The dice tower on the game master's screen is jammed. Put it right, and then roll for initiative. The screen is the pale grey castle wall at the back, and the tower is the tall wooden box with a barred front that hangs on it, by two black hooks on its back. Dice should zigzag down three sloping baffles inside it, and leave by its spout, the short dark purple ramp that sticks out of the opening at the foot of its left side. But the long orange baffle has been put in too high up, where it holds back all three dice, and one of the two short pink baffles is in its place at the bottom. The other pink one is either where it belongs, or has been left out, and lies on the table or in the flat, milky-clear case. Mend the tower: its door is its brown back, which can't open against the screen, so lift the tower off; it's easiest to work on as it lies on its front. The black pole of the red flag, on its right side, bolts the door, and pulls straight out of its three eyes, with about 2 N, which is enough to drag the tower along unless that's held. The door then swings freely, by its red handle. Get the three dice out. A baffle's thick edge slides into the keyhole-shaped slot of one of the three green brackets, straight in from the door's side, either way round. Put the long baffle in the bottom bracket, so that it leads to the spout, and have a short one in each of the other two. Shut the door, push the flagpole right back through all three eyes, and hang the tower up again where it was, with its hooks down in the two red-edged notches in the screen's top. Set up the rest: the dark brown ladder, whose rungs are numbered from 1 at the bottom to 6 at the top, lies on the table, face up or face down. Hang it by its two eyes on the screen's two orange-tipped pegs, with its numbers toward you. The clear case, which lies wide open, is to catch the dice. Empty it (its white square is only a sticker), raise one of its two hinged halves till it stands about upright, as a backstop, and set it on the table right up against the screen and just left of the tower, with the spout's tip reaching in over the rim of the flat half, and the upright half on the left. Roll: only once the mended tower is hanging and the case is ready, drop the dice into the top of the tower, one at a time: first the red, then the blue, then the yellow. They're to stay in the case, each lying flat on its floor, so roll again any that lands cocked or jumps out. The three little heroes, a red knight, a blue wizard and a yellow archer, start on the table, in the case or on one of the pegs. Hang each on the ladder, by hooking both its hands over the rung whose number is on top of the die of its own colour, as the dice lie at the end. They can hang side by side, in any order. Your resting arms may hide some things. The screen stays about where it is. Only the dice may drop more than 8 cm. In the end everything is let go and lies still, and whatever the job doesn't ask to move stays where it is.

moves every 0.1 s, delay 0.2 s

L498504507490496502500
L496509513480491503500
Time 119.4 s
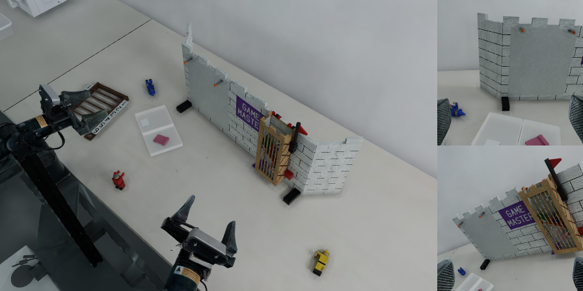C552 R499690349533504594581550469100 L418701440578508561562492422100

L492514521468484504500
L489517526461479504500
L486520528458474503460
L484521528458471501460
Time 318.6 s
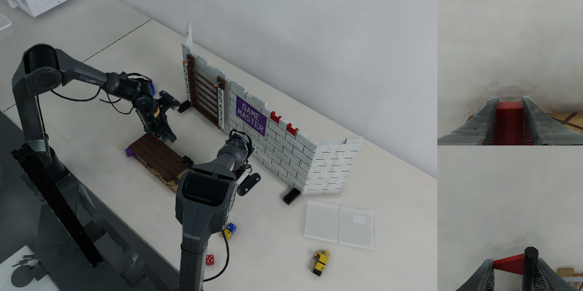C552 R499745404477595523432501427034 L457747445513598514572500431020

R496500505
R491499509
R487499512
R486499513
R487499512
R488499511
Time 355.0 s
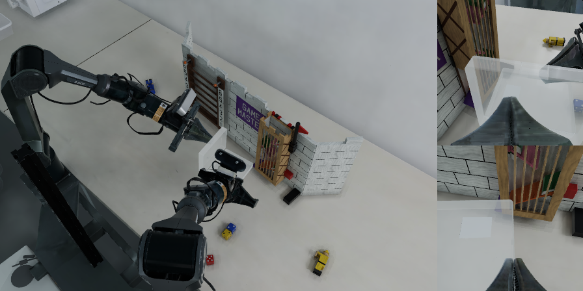C552 R517726390543565563583500444003 L498708411586540468465500406000

L486501507
L473502513500499501500
L470492533503491498500
L475481548506485495500
R501512509499504501499 L481470562509478492500
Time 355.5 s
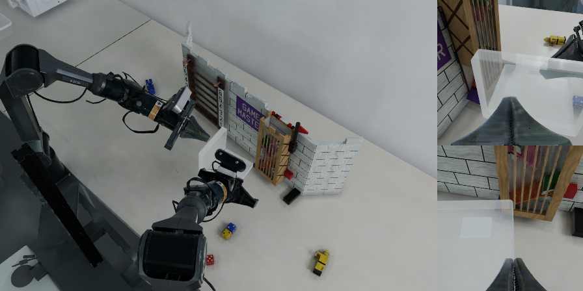C552 R517726390543565563583500444003 L492707415587540471468501405000

R502523517498509502499 L483465570511472492500
R502536527500514501499 L478466573510469494500
R502542532501517499499 L472467573509469496500
R502542527503515497499 L463471569507469498500
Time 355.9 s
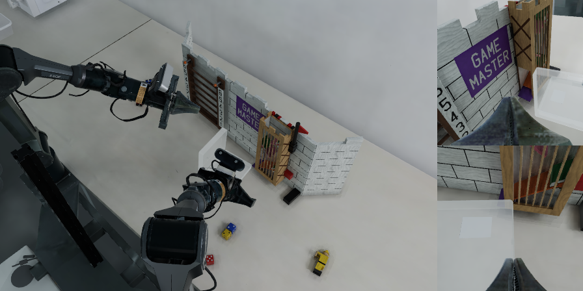C552 R515733394545568558579500439003 L487695436595532500495516401000

R502539521504512497499 L457474564505469499500
R509527515504507497499 L448477559503469500500
R516517514504504497499 L441479556501469501500
R520505514503502497499 L433483550499469502500
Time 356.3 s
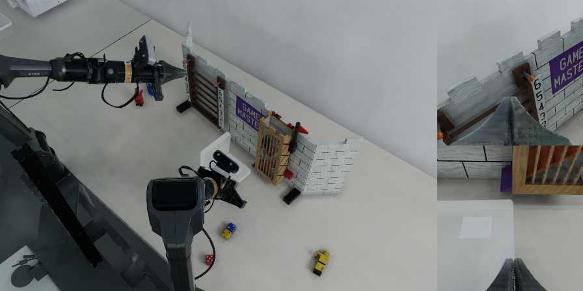C552 R514749401552568552570500429003 L475683457590527535529523407000

R522500514502502497499 L428486545498469503500
R521500512501502498499 L425490536496470503500
R520500512 L423493529494470502500
R518500511 L419497519492471502500
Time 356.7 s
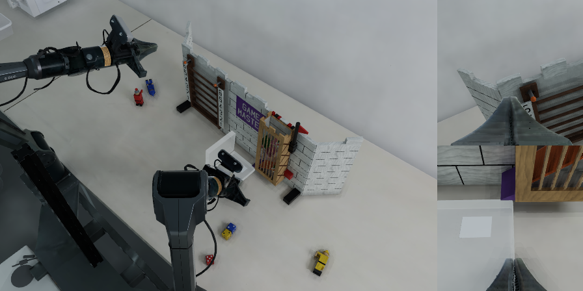C552 R519751406554566553569501428003 L453675472572527563559524423000

R516500510 L416501512490471502500
R511500506 L417510495486474502500
R507500502 L421517482483477502500
R505500500 L435524467480484501500
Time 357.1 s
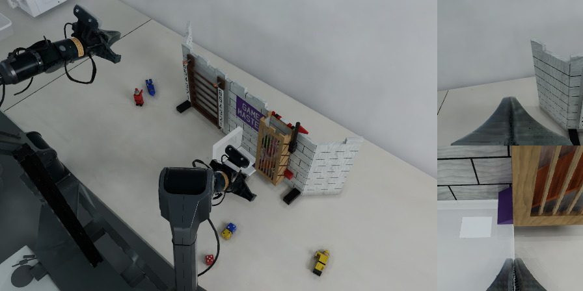C552 R523751410554565553569501427003 L426672476549534581581517444000

R504500499 L447528458479490501500
R504500499 L466527457482496500500
R504500499 L479524458484500500500
R504500499 L488518468489502500500
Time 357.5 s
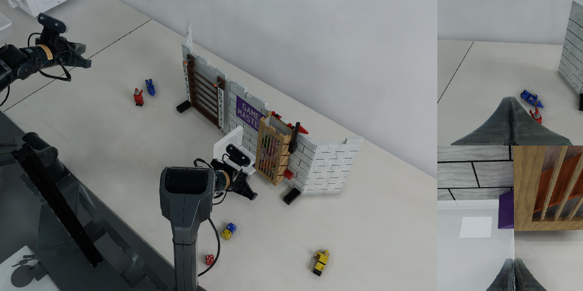C552 R523751410554565553569501428003 L406677464537549578589505454000

R503500499 L493515476491502500500
L496510487495501500500
L498508495497500501500
L498506500
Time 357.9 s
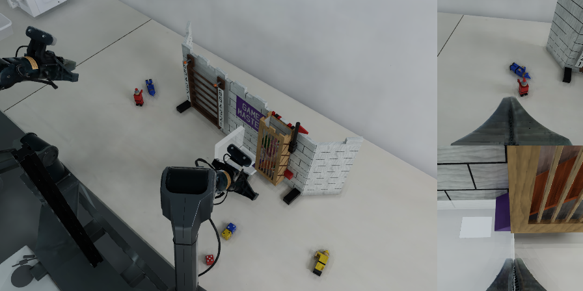C552 R524751410555565553569500428003 L404681454540556572587500451000

L498505501
L498505502
L498505502
L498504502
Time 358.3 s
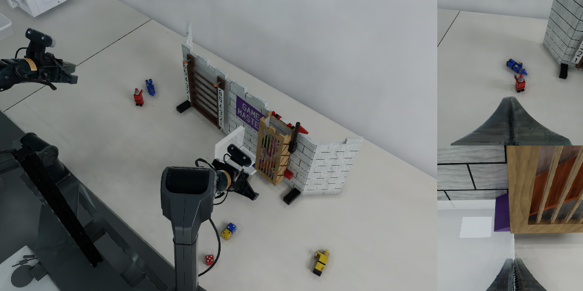C552 R524751410555565553569500428003 L404681454540557572587499451000

L499502501
hold
hold
hold
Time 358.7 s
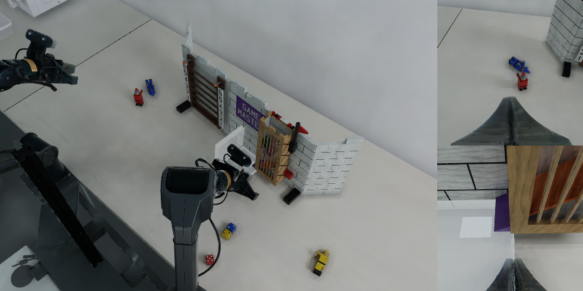C552 R524751410555565553569500428003 L403682454539558572588500452000

hold
hold
R500500500500500500519
R500500500500500500519
R500500500500500500513
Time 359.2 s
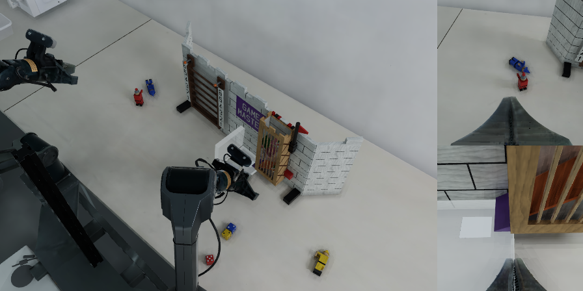C552 R524751410555565553569500428007 L403682454539558572588500452000

hold
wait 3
R491491493
R482483486
R475472481499494500534
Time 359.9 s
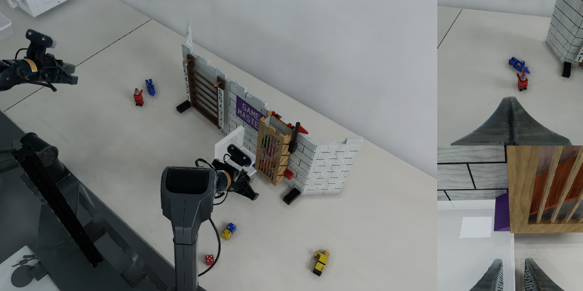C552 R524751410555565552569500428020 L403682454539558572588500452000

R470465481498488501534
R475471482494475500520
R479480483489465501500
R479488477486457500500
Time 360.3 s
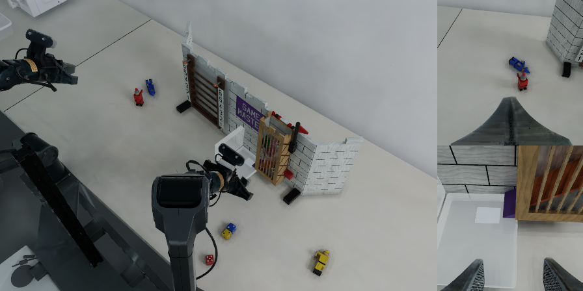C552 R517741404549566557577499436053 L403682454539558572588500452000

R477491472485454498500
R474493462485452496500
R472495455486452495500
R470497445486452495500
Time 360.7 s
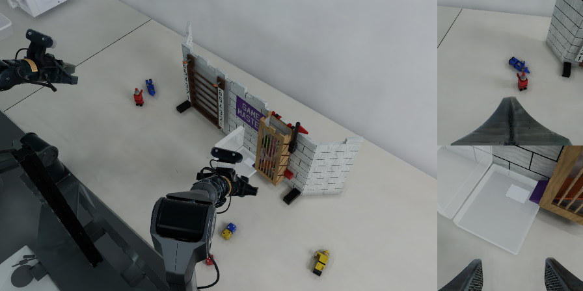C552 R512737396520576562597491479053 L403682454539558572588500452000

R468499439486453495500
R471503429484456496500
R474507422481459496500
R480509422480465497500
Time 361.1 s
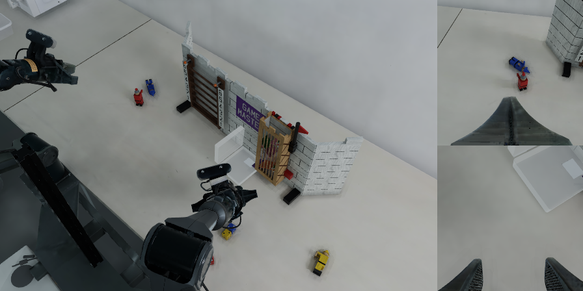C552 R504736378495584554594486531053 L403682454539558572588500452000

R483509426480470498500
R487507437483477499500
R489506446486482499500
R491504459489488500500
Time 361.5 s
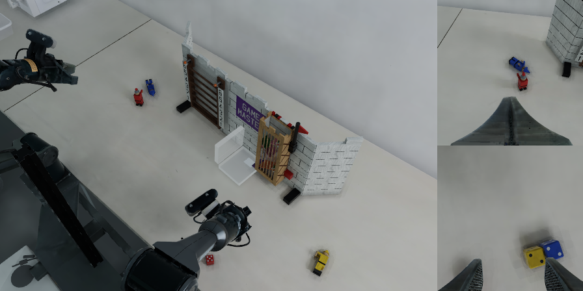C552 R500738355484594531577492564053 L403682454539558572588500452000

R492503468491491501500
R494501481494495501500
R494500489497497501500
R495500494
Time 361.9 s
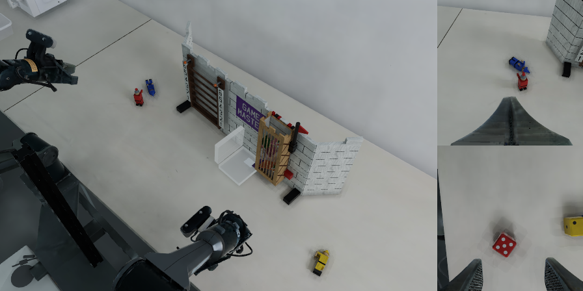C552 R499739345482596520569498572053 L403682454539558572588500452000

R495500496
R494500496
R495500496
R495500497
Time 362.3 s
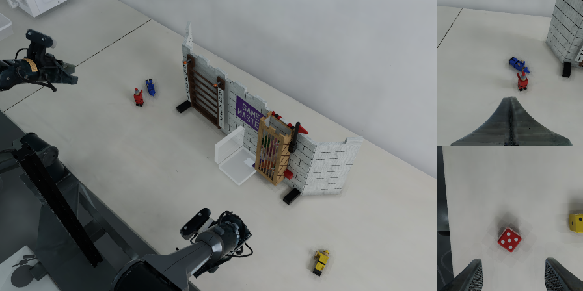C552 R499739344482597519568498573053 L403682454539558572588500452000

R497500498
hold
hold
hold
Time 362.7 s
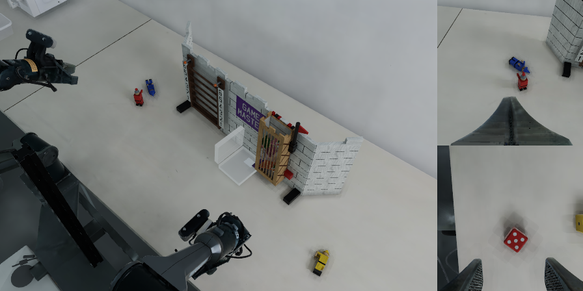C552 R498739343481597518568499573053 L403682454539558572588500452000

hold
R499501501499510500500
R497501500499520499500
R498501501499532499500
R500501502500539498500
R503500503501538498500
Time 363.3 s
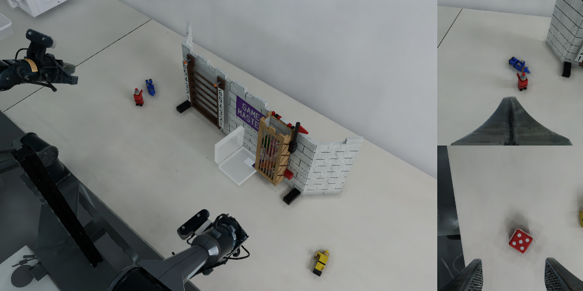C552 R496739342483597519579502561053 L403682454539558572588500452000

R504500504502534498500
R504500504503526499500
R504499505503520499500
R504499505503511498500
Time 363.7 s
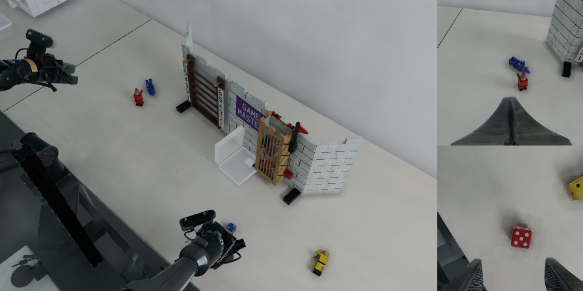C552 R496739341492597523596502527053 L403682454539558572588500452000

R504499505502505498500
R504499504502502498500
R504499504502501498500
R504499504502501498500
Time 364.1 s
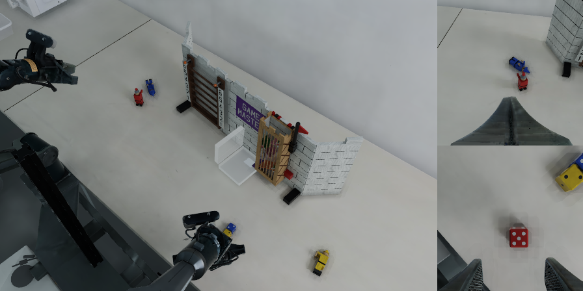C552 R496739342494597524598502518053 L403682454539558572588500452000

R504499504502501498500
R503499503
R502499502
hold
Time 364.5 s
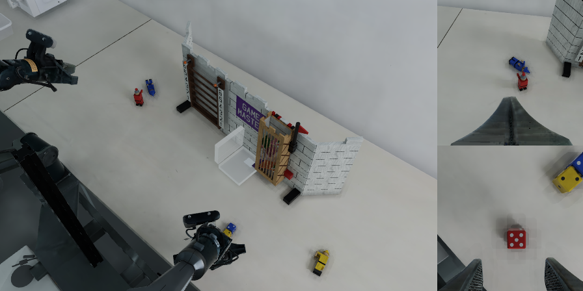C552 R496739342495597526598500517053 L403682454539558572588500452000

hold
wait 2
R500512504
R500524508
R500531510
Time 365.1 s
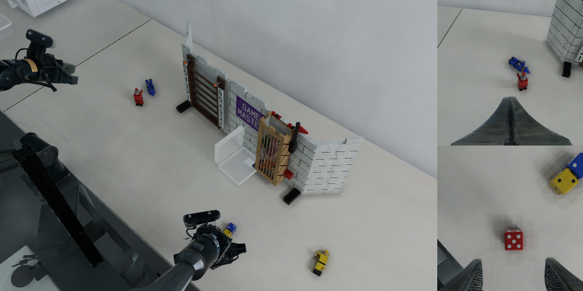C552 R497739343496596527598499517053 L403682454539558572588500452000

R499533510
R499527509
R499523507
R499514505
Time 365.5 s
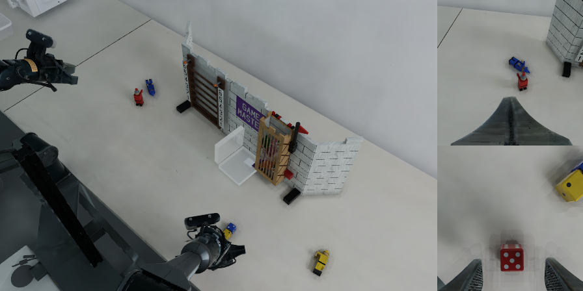C552 R497750345496596526599499517053 L403682454539558572588500452000

R499508502
R498504500
R498503498
R498503498
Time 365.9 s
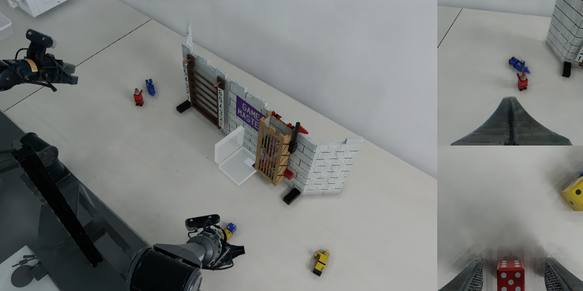C552 R497752347497596527599498517053 L403682454539558572588500452000

R498503498
R499502498
hold
hold
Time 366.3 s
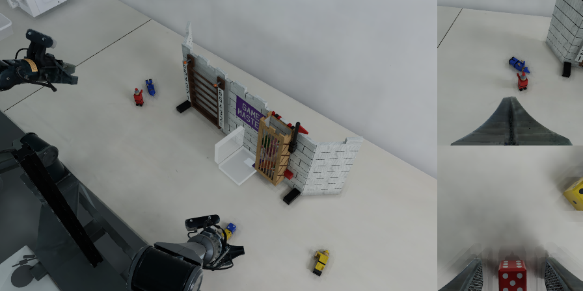C552 R496753347496596526599499517053 L403682454539558572588500452000

hold
R499500499500499501460
R499500499500499500460
R500500499500499500461
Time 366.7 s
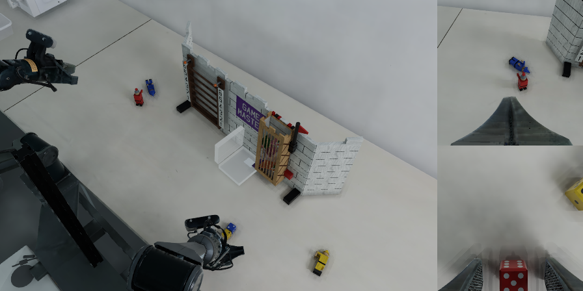C552 R496753347496596526598500518040 L403682454539558572588500452000

R500500499499500500480
R500500500499500500482
R501500500500501500482
R501500500500500500482
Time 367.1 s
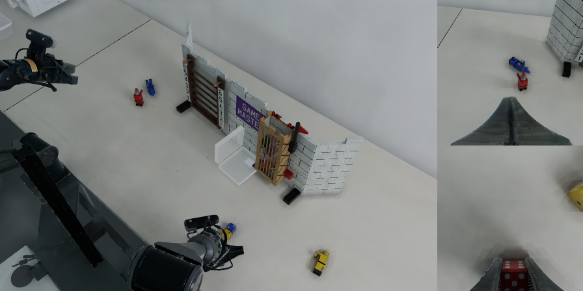C552 R496753347495596527598500518020 L403682454539558572588500452000

R501484500
R502468500500501500490
R513451517503509499490
R525443533507516497490
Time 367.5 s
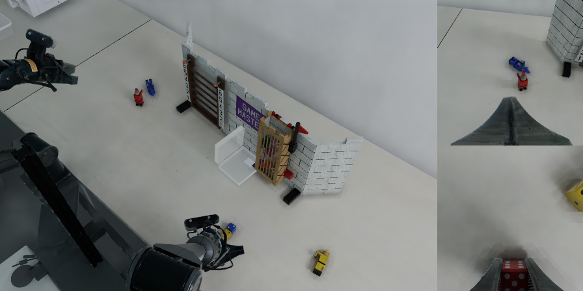C552 R496750347495596527598500518019 L403682454539558572588500452000

R534439546511523496490
R538437553513525495490
R539437553513526496490
R539438553512526496490
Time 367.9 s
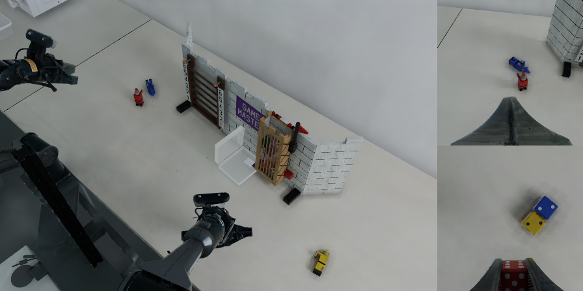C552 R505732359504594535600496498019 L403682454539558572588500452000

R538439552512527497490
R538439552512527496490
R538439552512527496490
R538438551512526496490
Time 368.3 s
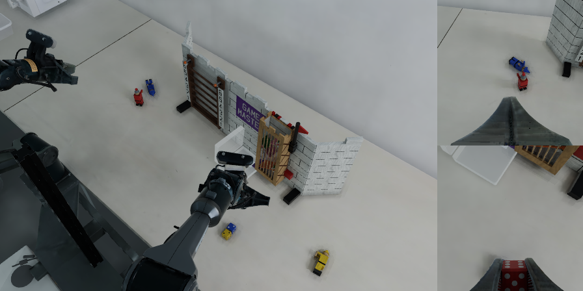C552 R517714377520588543595494468019 L403682454539558572588500452000

R537439550513526496490
R537439548513526496490
R534445543511524497490
R531451538510521497490
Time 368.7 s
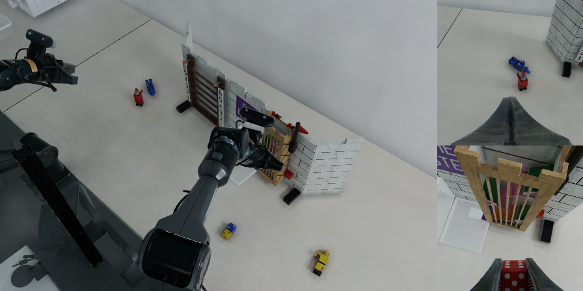C552 R530696395537581546581495442020 L403682454539558572588500452000

R527477529507515498490
R524500521504509498490
R519512514502504499490
R516511513502502499490
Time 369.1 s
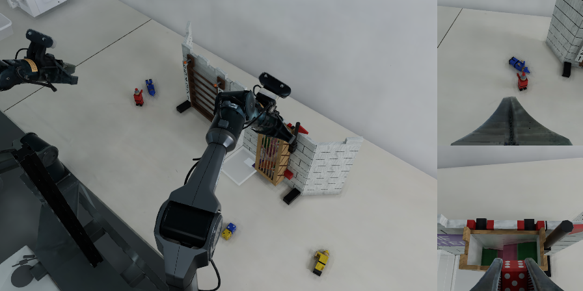C552 R538689406547577543569498428020 L403682454539558572588500452000

R512505509503501498490
R508504505
R505496502
R503494500
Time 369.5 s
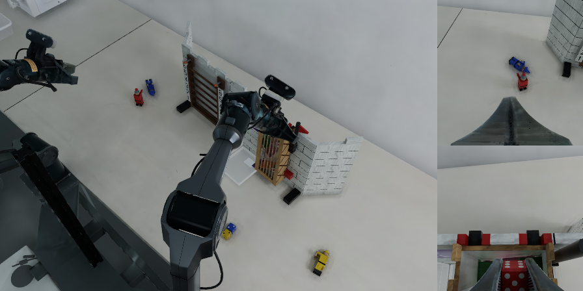C552 R541693409547577543569498428020 L403682454539558572588500452000

R503494500
R503494500
R502495500
R501496500
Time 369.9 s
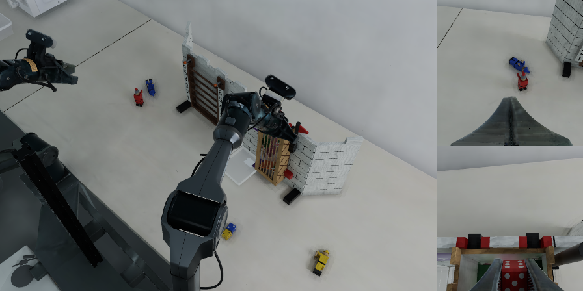C552 R542693409548576543569498427020 L403682454539558572588500452000

R500496500
R500497500
R500497500
R500497500
R500497500
R500498500
R500498500
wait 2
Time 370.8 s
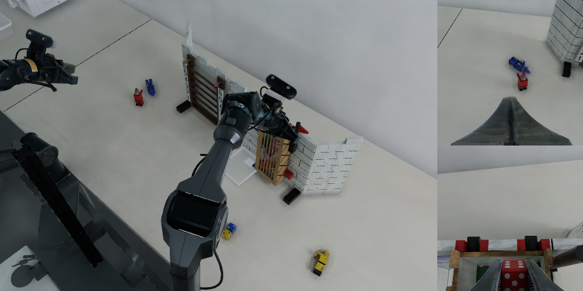C552 R542692409548576544568498427020 L403682454539558572588500452000

hold
R500499500500500500514
R500499500500500500510
R500499500500500500508
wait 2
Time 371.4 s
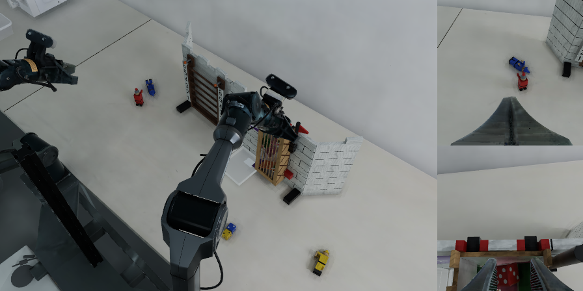C552 R542692409548576544568499427030 L403682454539558572588500452000

hold
R492487494
R485474488
R474483475497498503525
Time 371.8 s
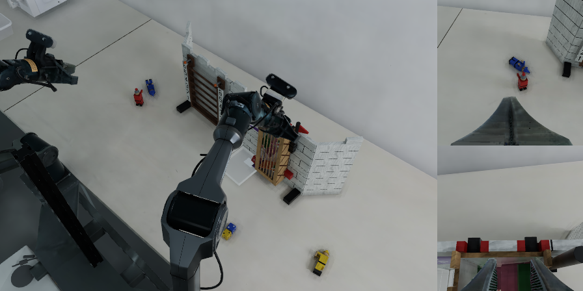C552 R542691409549575544568499427030 L403682454539558572588500452000

R465498466494497505525
R462533460490495508514
R463561458486494511500
R464576458485493512500
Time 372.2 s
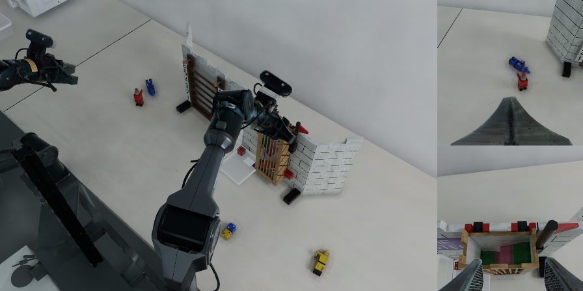C552 R535685400546577544569500428054 L403682454539558572588500452000

R465577461487493511500
R465574462489493511500
R465573462489493511500
R466569464490493510500
